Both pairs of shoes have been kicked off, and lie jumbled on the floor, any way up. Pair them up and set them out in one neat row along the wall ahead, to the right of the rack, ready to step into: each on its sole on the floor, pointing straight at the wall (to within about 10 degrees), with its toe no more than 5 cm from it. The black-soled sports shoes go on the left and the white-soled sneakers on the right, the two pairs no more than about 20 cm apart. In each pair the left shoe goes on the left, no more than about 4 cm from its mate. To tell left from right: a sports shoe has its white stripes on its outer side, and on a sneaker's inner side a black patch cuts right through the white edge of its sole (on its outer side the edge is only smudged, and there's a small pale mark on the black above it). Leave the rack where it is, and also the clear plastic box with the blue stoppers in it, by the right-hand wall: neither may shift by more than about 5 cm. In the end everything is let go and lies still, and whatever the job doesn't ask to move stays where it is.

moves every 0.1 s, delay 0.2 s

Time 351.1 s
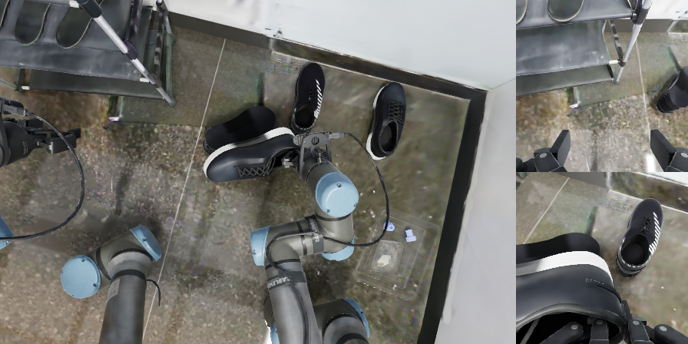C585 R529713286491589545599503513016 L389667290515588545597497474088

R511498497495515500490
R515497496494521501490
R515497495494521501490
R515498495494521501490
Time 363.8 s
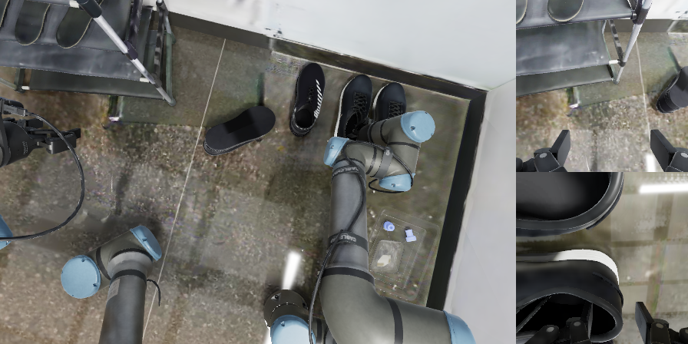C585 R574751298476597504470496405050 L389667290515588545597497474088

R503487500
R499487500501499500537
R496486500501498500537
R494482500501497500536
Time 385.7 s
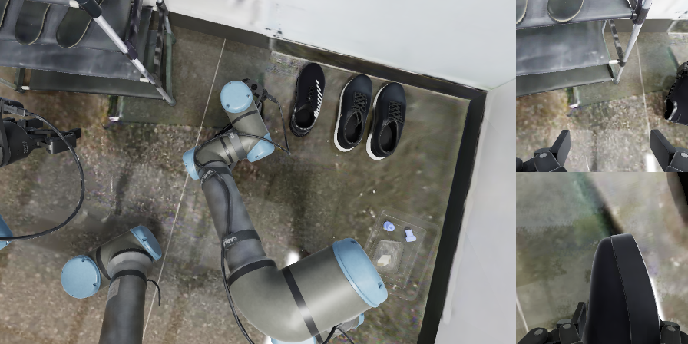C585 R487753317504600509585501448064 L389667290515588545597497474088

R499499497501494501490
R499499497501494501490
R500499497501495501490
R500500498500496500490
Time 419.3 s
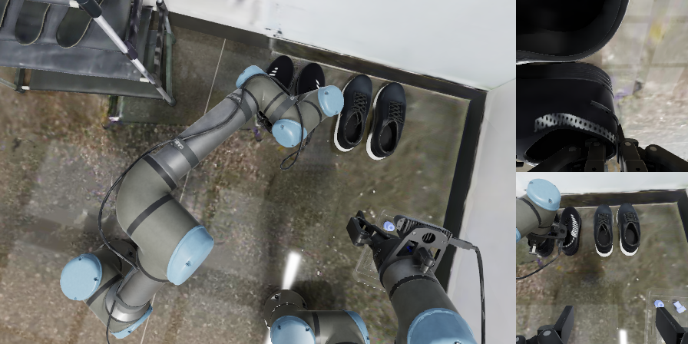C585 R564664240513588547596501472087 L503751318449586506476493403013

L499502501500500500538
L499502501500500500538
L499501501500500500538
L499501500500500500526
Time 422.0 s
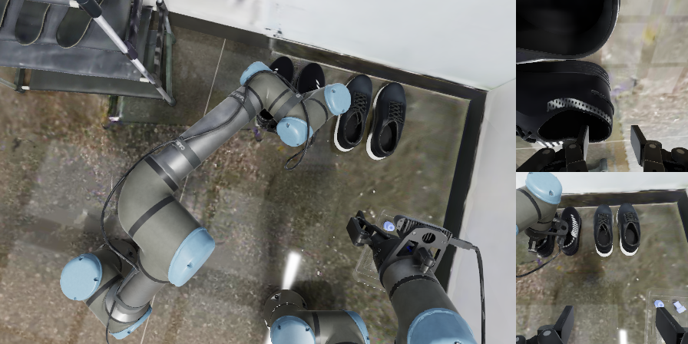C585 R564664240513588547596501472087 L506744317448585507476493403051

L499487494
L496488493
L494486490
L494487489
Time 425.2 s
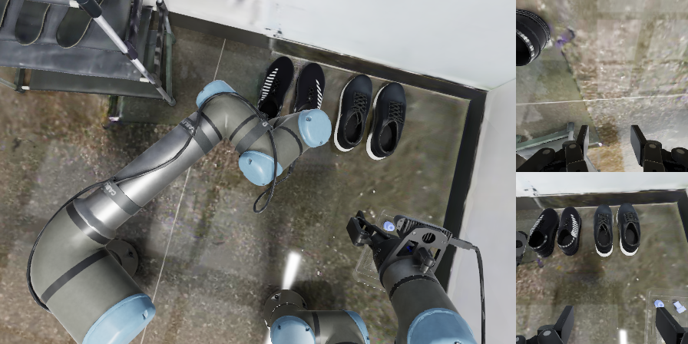C585 R564664240513588547596501472087 L485714291449586507476493403051

L491489489
L493491491
L493492491
L492492490
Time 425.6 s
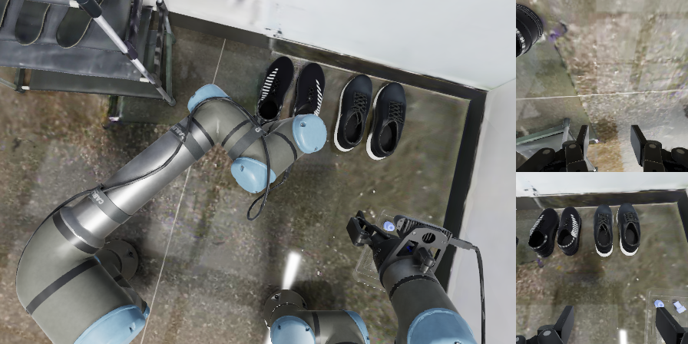C585 R564664240513588547596501472087 L482710288449586507476493403051

L491490489
L491489489
L493492492
L494494492
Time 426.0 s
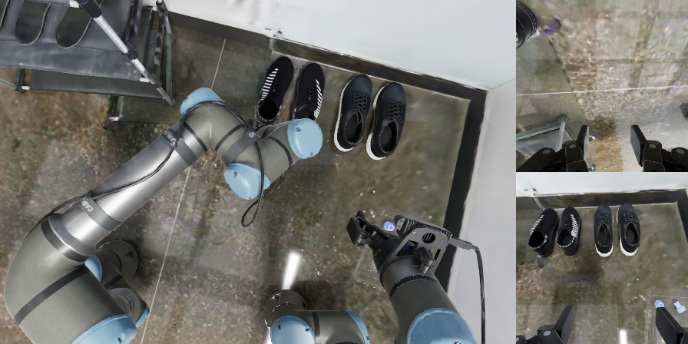C585 R564664240513588547596501472087 L480707285449586507476493403051

L494494493
L496495494
L498498497
hold
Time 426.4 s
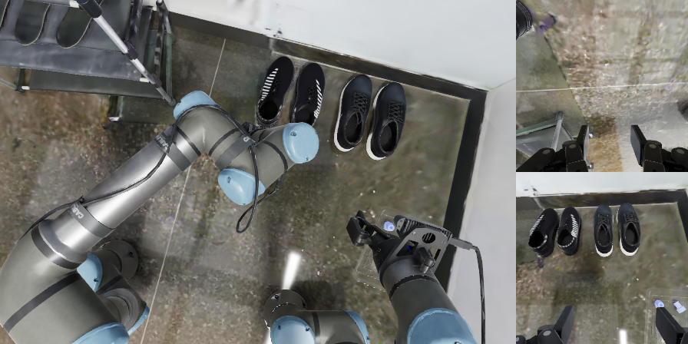C585 R564664240513588547596501472087 L477705282449586507476493403051

hold
hold
hold
hold
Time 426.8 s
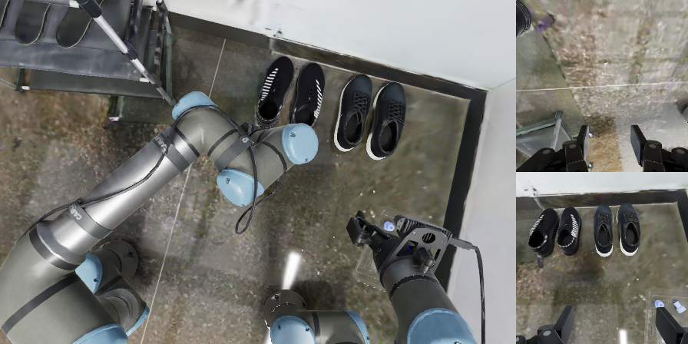C585 R564664240513588547596501472087 L477704282449586507476493403051

hold
hold
hold
hold
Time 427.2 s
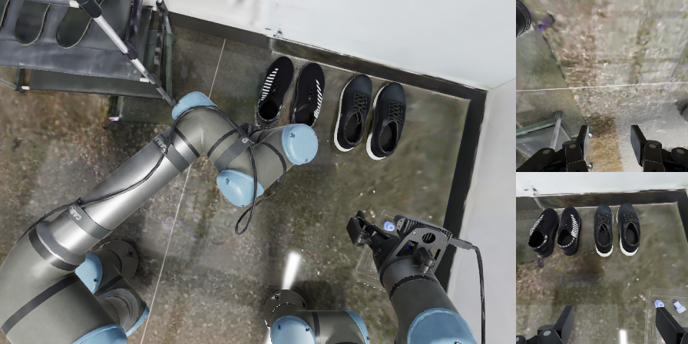C585 R564664240513588547596501472087 L477704282449586507476493403051

hold
hold
hold
hold
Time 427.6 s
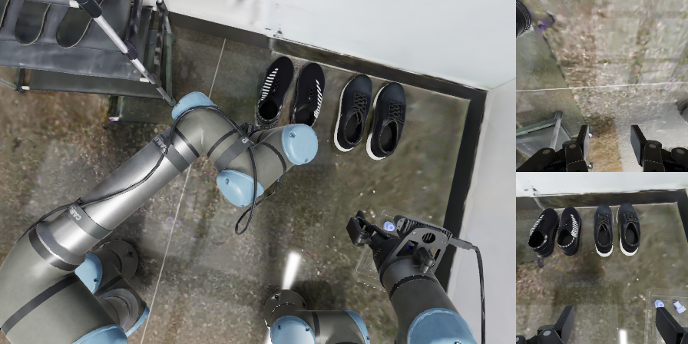C585 R564664240513588547596501472087 L477704282449586507476493403051

done
